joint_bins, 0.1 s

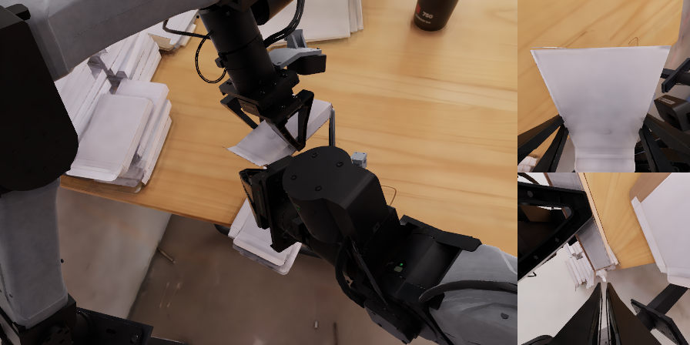R joints 61 93 46 21 4 110, 235 89 140, 49 75 -45, -50 -18 -85, 9. L joints -26 123 109 -81 26 10, 325 73 116, -27 -35 -90, -49 -75 44, 87. Camera 40 -10 558, 43 19 -88, 23 -97 -10

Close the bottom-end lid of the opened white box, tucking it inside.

128 129 128 128 128 117 20 128 128 128 128 128 128 217
